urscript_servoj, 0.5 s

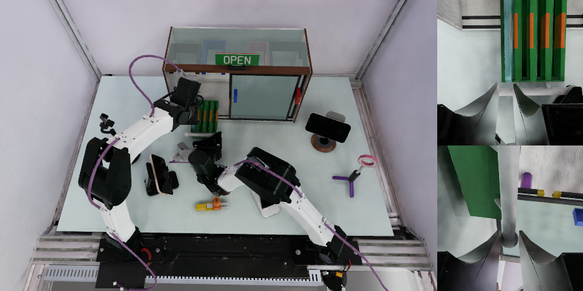R joints 58 139 73 49 58 -76, 404 34 54, 99 -2 -15, 15 1 99, 19. L joints -27 104 81 -27 -16 -19, 431 132 136, 69 -3 -73, -4 -100 1, 16. Camera -169 6 955, 51 2 -86, 2 -100 -2
servoj([1.0042, 2.4259, 1.2802, 0.8580, 1.0080, -1.3340]) # right
rq_move(199) # right
servoj([-0.4694, 1.8181, 1.4176, -0.4647, -0.2833, -0.3232]) # left
rq_move(209) # left

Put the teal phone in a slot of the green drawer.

servoj([0.8867, 2.5277, 1.4950, 0.7855, 0.9066, -1.3874]) # right
rq_move(255) # right
servoj([-0.3842, 1.7699, 1.5282, -0.5865, -0.2298, -0.2552]) # left
rq_move(210) # left
